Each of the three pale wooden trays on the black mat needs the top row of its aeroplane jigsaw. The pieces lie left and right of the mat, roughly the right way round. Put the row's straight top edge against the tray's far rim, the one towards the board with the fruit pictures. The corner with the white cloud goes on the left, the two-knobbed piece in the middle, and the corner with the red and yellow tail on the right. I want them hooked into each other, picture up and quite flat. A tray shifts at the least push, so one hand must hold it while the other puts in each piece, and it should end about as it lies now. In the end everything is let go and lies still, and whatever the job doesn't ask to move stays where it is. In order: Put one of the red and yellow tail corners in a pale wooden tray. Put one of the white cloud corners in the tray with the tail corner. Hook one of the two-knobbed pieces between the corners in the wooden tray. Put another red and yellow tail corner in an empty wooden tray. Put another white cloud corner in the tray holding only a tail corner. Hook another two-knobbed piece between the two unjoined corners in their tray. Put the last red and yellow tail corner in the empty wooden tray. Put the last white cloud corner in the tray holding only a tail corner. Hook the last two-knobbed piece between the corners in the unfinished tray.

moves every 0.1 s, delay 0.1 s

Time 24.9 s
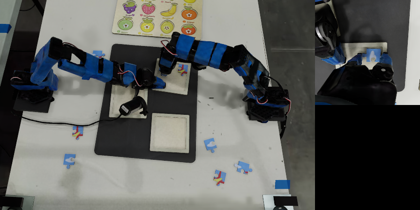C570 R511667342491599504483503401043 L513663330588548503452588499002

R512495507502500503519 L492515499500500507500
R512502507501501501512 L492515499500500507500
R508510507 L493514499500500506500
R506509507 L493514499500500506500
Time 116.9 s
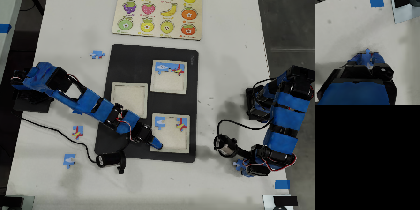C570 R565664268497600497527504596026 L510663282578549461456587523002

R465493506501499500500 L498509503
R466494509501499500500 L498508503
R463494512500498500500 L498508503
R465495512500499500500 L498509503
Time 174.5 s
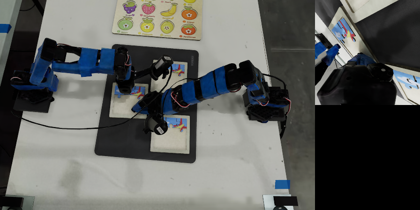C570 R490669308423563494444436553000 L484662325501600501496501400061

R508511497500499495505
R508510498500499495505
R508511499500500495506
R507511499500500495506 L495493503500500501500
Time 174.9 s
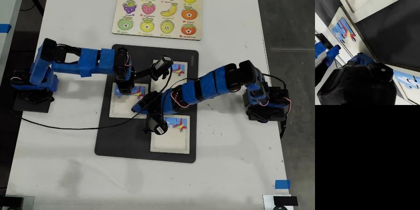C570 R490669308423563494444436553000 L484662325501600501495501400061

R507510498500499495505 L490485506500499502500
R508510497500499495505 L484488508
R508511497500499495506 L480496507500500500500
R508510498500499495506 L483498507
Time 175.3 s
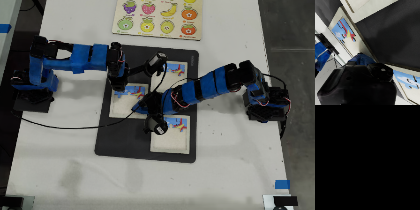C570 R490669308423563494444436553000 L479657325499600501496501400061

R508510498500499495505 L487498506
R508510498500499495505 L491499505
R507510498500499495506 L492500505
R507510498500499495506 L493500505
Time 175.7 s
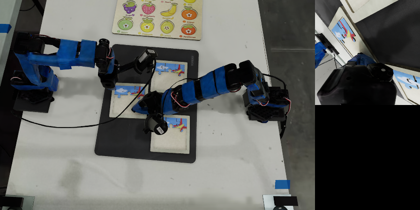C570 R490669308423563494444436553000 L473657327499600501496501400061

R508510498500499495505 L494500504
R508510498500499495505 L494501503
R508511498500499495506 L494501504
R508511498500499495506 L496500504
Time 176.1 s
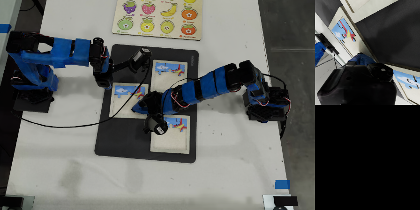C570 R490669308423563494444436553000 L470656327499600501496501400061

R507510498500499495505 L499500503
R507510498500499495505 L500501503
R508510498500499495506 L501502503
R508511498500499495506 L501502503
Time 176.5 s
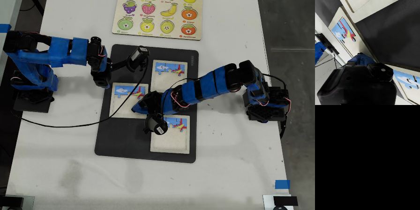C570 R490669308423563494444436553000 L469656327500600501496501400061

R507510498500499495505 L500501502
R508511498500499495505
R508511498500499495506
R508511499500499495506
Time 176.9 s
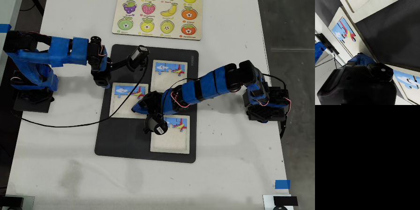C570 R490669308423563494444436553000 L469656328500600501496501400061

R508510498500499495505
R508511497500499495505
R508510498500499495506 L513499496
R508510498500499495506 L525497492500500501500
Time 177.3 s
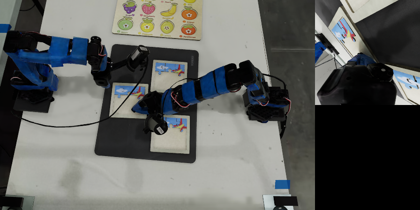C570 R490669308423563494444436553000 L472656328504600501496501400061

R508511498500499495505 L530503489500500503500
R508510498500499495505 L529509488500500504500
R508511498500499495506 L524511489500500504500
R508511498500499495506 L513509492
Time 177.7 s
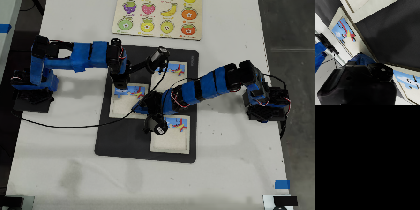C570 R490669308423563494444436553000 L484656325503600501496501400061

R508511498500499495505 L506514494
R508511498500499495505 L504516495500500502500
R508511498500499495506 L503517495
R508510498500499495506 L503514495
